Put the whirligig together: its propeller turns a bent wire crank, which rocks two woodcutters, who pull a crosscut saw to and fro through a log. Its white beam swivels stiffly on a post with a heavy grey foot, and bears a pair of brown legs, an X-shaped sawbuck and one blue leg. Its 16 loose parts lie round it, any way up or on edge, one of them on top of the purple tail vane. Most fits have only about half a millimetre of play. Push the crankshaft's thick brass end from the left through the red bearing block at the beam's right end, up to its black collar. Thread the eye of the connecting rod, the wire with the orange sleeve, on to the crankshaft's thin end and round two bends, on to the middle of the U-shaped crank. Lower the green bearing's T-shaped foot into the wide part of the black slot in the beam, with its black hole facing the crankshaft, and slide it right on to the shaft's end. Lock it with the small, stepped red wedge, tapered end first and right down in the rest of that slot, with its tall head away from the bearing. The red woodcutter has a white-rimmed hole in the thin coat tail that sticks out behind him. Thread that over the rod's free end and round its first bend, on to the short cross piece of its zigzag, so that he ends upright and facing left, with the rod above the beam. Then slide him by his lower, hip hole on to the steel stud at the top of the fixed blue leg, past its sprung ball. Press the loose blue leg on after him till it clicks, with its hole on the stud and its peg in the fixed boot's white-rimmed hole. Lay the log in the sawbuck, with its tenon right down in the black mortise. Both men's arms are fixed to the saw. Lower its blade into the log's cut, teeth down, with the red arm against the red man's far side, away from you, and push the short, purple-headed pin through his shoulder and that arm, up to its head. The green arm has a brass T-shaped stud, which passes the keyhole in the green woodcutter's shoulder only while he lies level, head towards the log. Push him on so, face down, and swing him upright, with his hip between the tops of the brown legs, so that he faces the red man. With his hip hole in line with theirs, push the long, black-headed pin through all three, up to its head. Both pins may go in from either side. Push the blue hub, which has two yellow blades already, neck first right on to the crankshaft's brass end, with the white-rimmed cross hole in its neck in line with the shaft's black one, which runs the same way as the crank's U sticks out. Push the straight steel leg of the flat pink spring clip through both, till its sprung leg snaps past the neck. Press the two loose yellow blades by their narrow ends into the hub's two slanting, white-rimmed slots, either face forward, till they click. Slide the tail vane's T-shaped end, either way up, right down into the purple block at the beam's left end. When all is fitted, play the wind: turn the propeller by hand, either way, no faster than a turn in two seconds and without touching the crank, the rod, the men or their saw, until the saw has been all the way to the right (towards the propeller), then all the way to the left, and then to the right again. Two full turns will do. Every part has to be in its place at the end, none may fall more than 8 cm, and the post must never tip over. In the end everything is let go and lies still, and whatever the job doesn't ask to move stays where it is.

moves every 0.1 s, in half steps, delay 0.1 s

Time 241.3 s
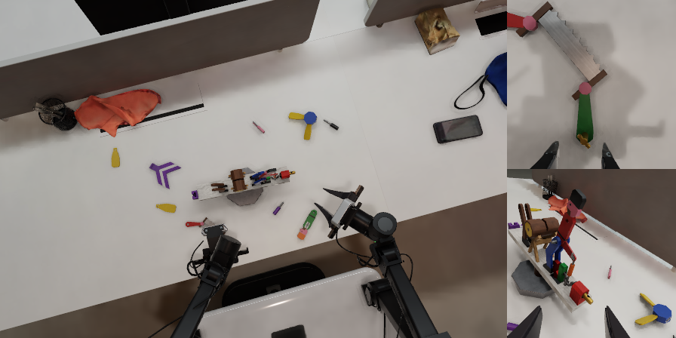C581 R546785274417514553552487584046 L471826237495596526598499522030

R519508449480488532500
R506502473491490516500
R499502487496494507500
R497500495
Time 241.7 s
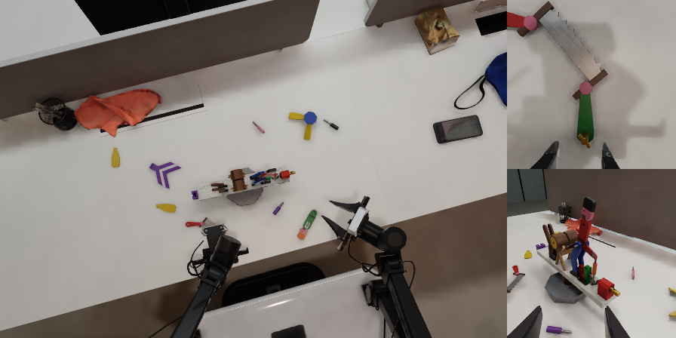C581 R548786268413506550550500587046 L471826237494596526598500522030

R499504496
R499504496
R499504498
R499502498
